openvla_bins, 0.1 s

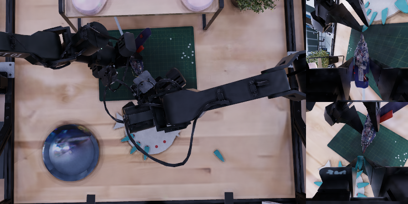R -18 -39 777, -31 -34 89, 79 -62 4, 14. L -53 -116 777, 76 7 65, -63 33 70, 33. Camera 844, 0 -6 -100

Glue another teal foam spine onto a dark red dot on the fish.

135 150 133 114 140 122 29 128 128 128 128 128 128 0
